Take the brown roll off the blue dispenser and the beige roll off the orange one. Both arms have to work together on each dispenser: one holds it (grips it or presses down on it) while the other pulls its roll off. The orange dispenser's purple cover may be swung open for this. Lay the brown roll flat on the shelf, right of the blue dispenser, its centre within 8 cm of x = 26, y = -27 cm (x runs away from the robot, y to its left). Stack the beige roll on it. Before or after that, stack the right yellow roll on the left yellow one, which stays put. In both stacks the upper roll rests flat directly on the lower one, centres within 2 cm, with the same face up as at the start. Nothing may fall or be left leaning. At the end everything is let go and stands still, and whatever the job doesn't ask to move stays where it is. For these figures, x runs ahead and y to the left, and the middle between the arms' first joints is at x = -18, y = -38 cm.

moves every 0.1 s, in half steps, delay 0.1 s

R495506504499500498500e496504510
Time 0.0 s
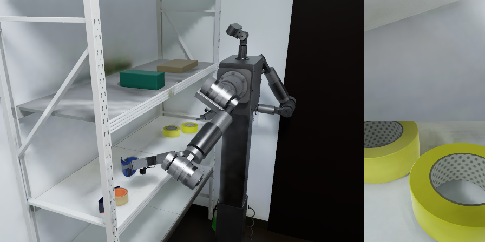C521 R527697796414539533537503593080e670668751 L430697610414539534454470416080e489639510

R484522519494498491500e480518541 L497502493
R471538540494494485500e460530577 L497502493
R462544565494494481500e443534605 L498502494
R461540585493496477500e432530620 L499502496
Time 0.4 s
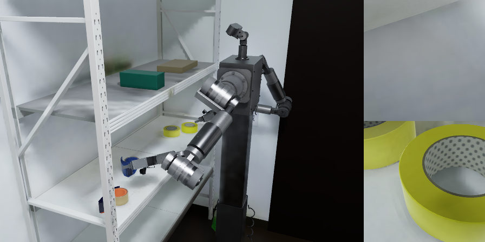C521 R523706802419550529535503594080e664671763 L430697610414539534454470416080e489639510

R465524600495500476500e427520624
R474508606497504477500e432508616
R483496591500506483500e445500593
R489490563501504491500e465496557
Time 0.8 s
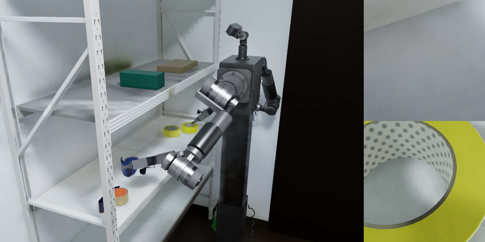C521 R519711820429565528536500593080e653675782 L430697610414539534454470416080e489639510

R494492528e484498524
R497494510
R498496505
R497496503
